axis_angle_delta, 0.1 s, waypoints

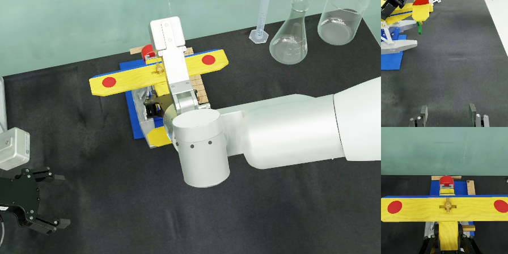R 566 -5 165, 79 4 -61, 5 -100 1, 30. L 438 202 114, 2 -72 -69, -100 -2 0, 70. Camera 98 64 821, 51 -12 -85, -23 -97 0

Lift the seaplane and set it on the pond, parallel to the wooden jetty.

right position: 3.9 0.0 -2.6; rotation: 0.21 0.44 -0.87 0.4; gripper: 0.0
left position: 0.0 0.1 0.0; rotation: 0.29 -0.41 0.86 0.1; gripper: 7.0
